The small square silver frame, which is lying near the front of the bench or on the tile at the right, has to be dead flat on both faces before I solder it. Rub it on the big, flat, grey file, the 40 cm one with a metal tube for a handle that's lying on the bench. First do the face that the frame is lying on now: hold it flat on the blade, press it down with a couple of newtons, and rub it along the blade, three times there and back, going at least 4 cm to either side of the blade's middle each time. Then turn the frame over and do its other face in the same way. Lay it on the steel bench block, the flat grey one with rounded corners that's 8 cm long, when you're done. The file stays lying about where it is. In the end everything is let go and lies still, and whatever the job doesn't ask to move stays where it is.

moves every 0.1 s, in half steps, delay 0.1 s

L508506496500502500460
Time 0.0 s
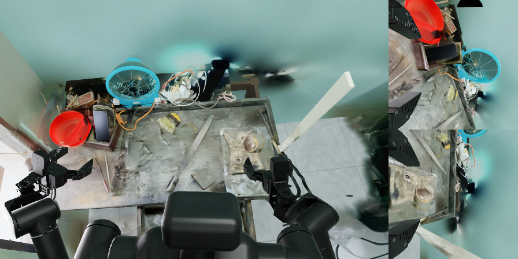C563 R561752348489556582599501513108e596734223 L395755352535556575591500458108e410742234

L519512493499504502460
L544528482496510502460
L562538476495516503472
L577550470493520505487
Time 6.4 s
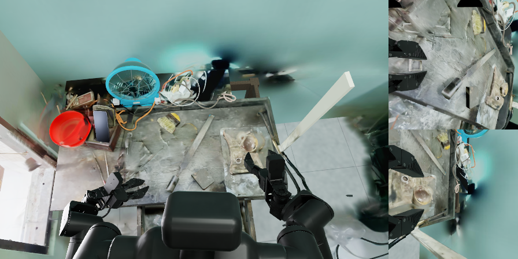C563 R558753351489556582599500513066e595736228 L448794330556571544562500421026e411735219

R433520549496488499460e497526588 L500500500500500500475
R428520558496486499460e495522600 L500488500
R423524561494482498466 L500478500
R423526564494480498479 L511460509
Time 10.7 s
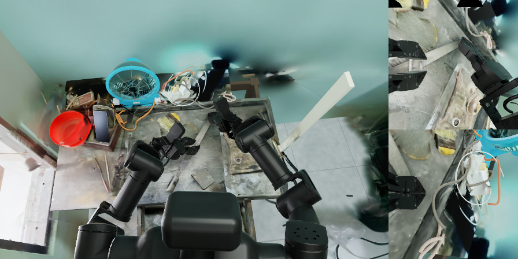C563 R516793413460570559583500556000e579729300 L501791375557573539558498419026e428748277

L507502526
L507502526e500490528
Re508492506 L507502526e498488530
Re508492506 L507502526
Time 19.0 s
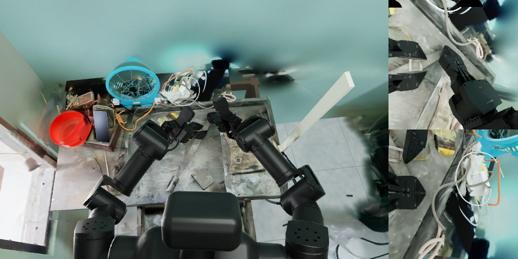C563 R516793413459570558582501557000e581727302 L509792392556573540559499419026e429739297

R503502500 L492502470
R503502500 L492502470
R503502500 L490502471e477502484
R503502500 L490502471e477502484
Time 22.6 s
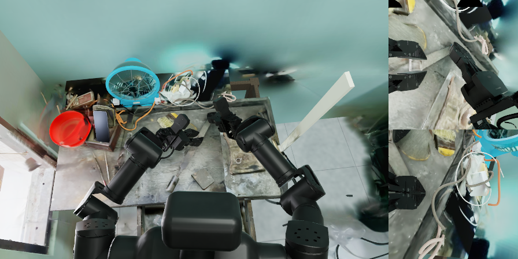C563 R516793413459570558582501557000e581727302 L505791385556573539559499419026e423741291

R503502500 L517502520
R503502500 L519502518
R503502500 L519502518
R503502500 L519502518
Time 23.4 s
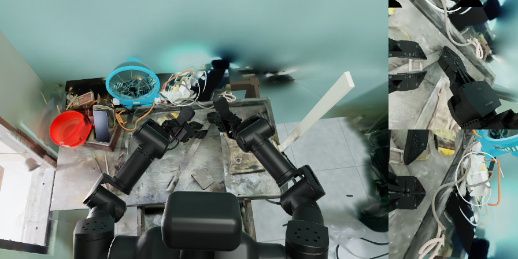C563 R516793413459570558582501557000e581727302 L510792394556573539559498419026e429738298

R503502500 L498504483
R503502500 L493502474
R503502500 L493502471
R503502500 L492502470
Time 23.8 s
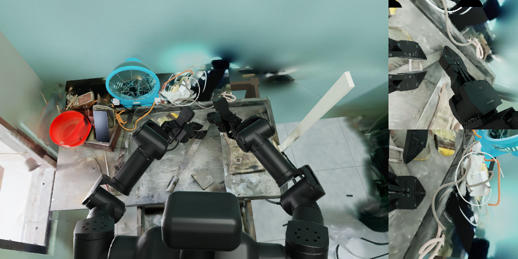C563 R516793413459570558582501557000e581727302 L509792392556573540559499419026e428739297

R503502500 L493502468
R503502500 L493502468
R503502500 L494502469
R503502500 L493502471
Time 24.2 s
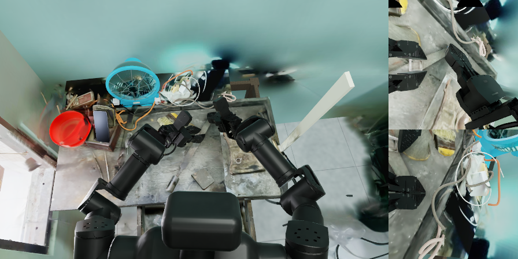C563 R516793413459570558582501557000e581727302 L506792388556573540559499419026e425740293

R503502500 L492502470
R503502500 L492502470
R503502500 L493502468
R503502500 L493502468
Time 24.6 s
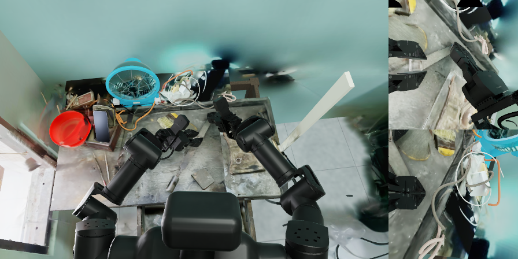C563 R516793413459570558582501557000e581727302 L504791383556573540559499419026e421741290

R503502500 L493502468
R503502500 L493502471
R503502500 L492502470
R503502500 L493502468
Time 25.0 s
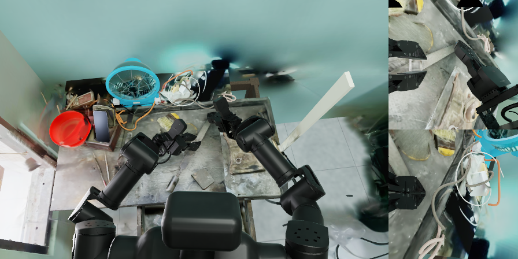C563 R516793413459570558582501557000e581727302 L501791379556573540559499419026e418742286

R503502500 L493502468
R503502500 L493502468
R503502500 L492502470
R503502500 L492502470
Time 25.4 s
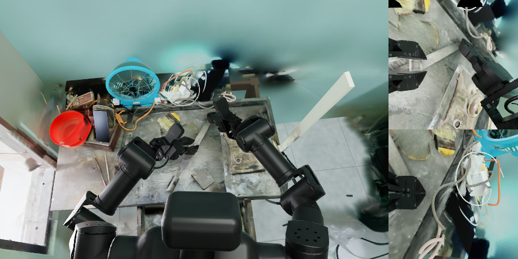C563 R516793413459570558582501557000e581727302 L499791374556573540559499419026e415742282

R503502500 L492502470
R503502500 L492502470
R503502500 L493502468
R503502500 L498502477
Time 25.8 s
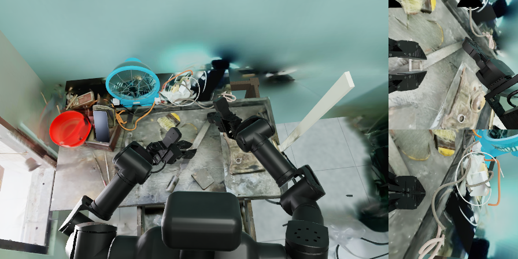C563 R516793413459570558582501557000e581727302 L497791370556573540559499419026e412743278

R503502500 L502504486
R503502500 L502504491
R503502500 L502504491
R503502500 L504504493
R503502500 L504504493
R503502500 L504504493
R503502500 L504504493
R503502500 L504504493
R503502500 L504504493
R503502500 L504504493
R503502500 L504504493
R503502500 L504504493
R503492500 L504494493498502499490
R503482500 L504484493
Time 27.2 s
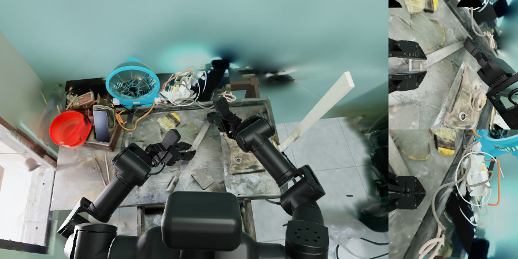C563 R516793413459570558583501557000e581726302 L496791368556573540559499419026e411743276

R494452495 L504454493509506492490
R484422494 L504424498523512485490
R450396479506498505540 L494396492536516478490
R428394461506496508540 L483384483545518475490
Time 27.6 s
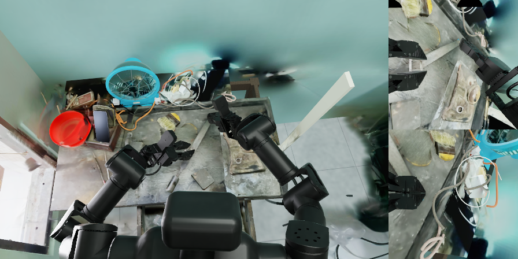C563 R515786409461573557583500556003e583726302 L495782367562566543554504416026e406741272

R408398444499488526538 L469386474549520473490
R401400438494482542519 L462388471551522470490
R408398439491478558508 L453392469551522470490
R412402437489474566500 L449396471551522473490e495496449
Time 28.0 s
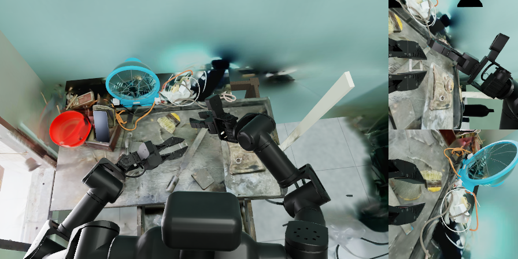C563 R497768395441564548574520564044e584728299 L488759362579534551544525414026e394735258

R425400440486472569500 L449394473551520473490e513512472
R429394438484470572500 L450392476553518468490
R460384445484472572500 L448390475554520470490
R477374447484474572500e487518484 L448390478553520471490
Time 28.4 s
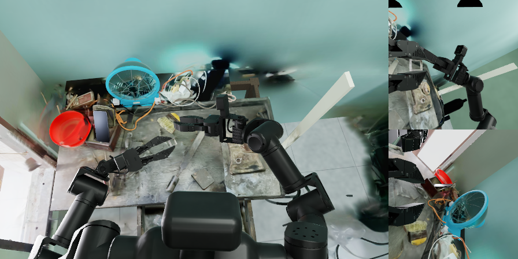C563 R481748380407529524537559572045e586731294 L479739355591499542538548421026e396736253

R489366451485474571500e478516489 L450388479554520470490
R490362450484472572500 L454390477554520470490
R489372451485474571500 L463406479547516474490
R481382451485474568500 L469418482542514478490
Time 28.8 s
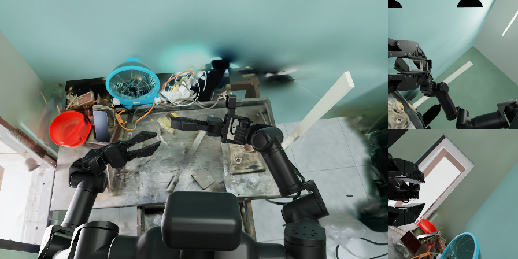C563 R478722367402479502485575565045e582734292 L468718349592468522539566436026e401740264

R464422449488478555500 L480442486530510486490
R450456451491484542500 L491462492520506491490
R458480463495492525500 L495478493511502493490e517508511
R473486480498498512500e496502499 L501486496e513508500
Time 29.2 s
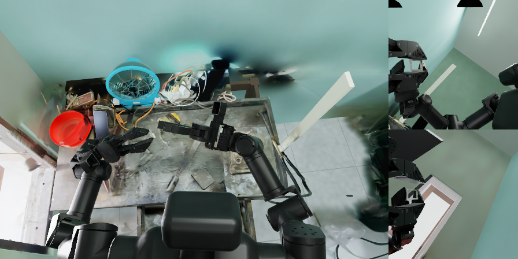C563 R471710356416447491451569553045e572738291 L464710347590458511541573445026e405740272

R491486495e510494506 L499488494
R496492499 L499488494
R502486504 L499488494
R503486505 L499488494
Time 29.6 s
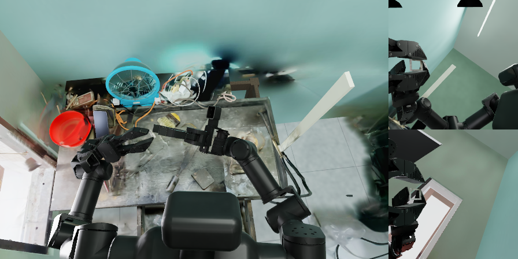C563 R468710354418444491448568551045e571738290 L464709347590457511541573446026e406741272

R503486505 L498492496
R502486504 L500494497
R500490503 L500496500
R500494503
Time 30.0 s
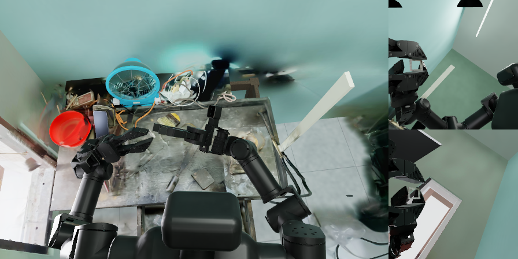C563 R468709354418444491448568552045e571738291 L464708347589456510542573447026e406741272

R502496501
hold
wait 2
R493498496
R486498491
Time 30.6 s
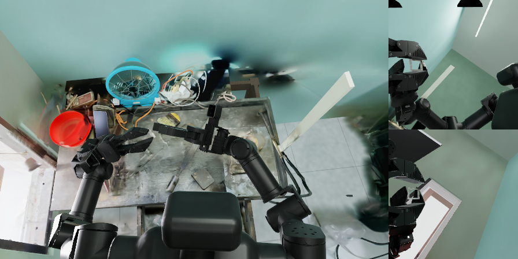C563 R468708355418444491448567553045e572738291 L464708347589456510542574447026e406741273

R486498488
R486500488e509496505
R491500492e514492509
R492504494
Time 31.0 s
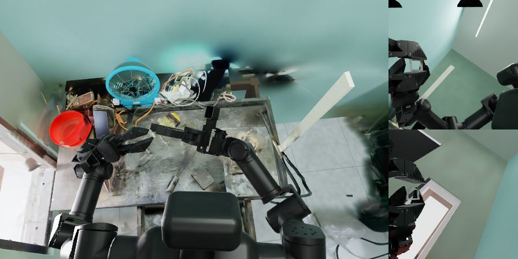C563 R466707353418443492448567553045e572738291 L464708347589456510542574447026e406741273

R497502497501498498460
R498500499500500500460
R498502499500500500465
R500500497500500500475e507496504
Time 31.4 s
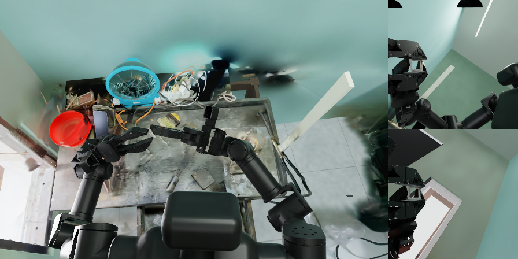C563 R465708353418444491448567553027e573737292 L464708347589456510542574447026e406741273

R500500500500500500475e507496504
R498500499500498500475
hold
hold
